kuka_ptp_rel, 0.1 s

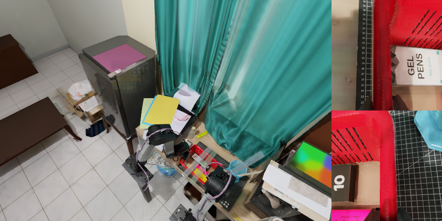R joints 4 114 24 40 -8 13, 341 -174 98, 63 17 -76, -2 -97 -24, 11. L joints -28 116 29 39 -7 -31, 337 67 98, 64 -19 -74, 1 -97 26, 10. Camera -160 -187 1264, 45 44 -78, 69 -72 0

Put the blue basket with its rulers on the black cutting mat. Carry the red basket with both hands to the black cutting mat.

R: PTP_REL {A1 0.07, A2 1.23, A3 0.17, A4 1.07, A5 0.02, A6 0.01}
R: GRIP(0.0)
L: PTP_REL {A1 0.08, A2 0.99, A3 0.11, A4 0.81, A5 0.20, A6 0.20}
L: GRIP(0.0)
